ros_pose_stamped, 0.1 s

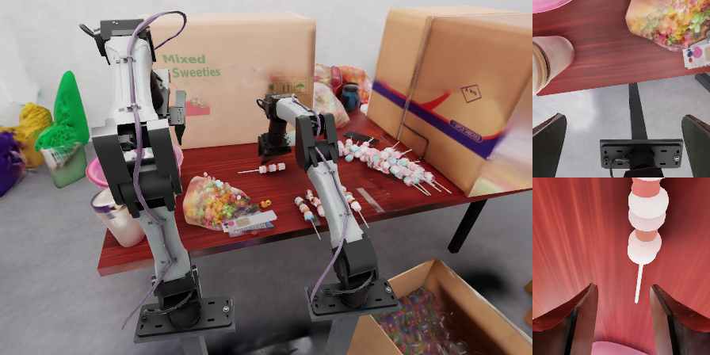R 556 -46 67, 32 6 -95, -94 -14 -33, 39. L 272 232 309, 47 0 -89, -2 -100 -1, 87. Camera -377 59 637, 81 -10 -58, -12 -99 0
right_pose: {position: {x: 0.5560, y: -0.0460, z: 0.0672}, orientation: {x: -0.748, y: 0.643, z: -0.104, w: 0.128}}
right_gripper: {position: 0.0395}
left_pose: {position: {x: 0.2723, y: 0.2321, z: 0.3092}, orientation: {x: -0.971, y: 0.011, z: -0.240, w: 0.001}}
left_gripper: {position: 0.0870}

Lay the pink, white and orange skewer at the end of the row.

right_pose: {position: {x: 0.5603, y: -0.0465, z: 0.0698}, orientation: {x: -0.741, y: 0.649, z: -0.111, w: 0.135}}
right_gripper: {position: 0.0401}
left_pose: {position: {x: 0.2721, y: 0.2319, z: 0.3094}, orientation: {x: -0.971, y: 0.010, z: -0.240, w: 0.001}}
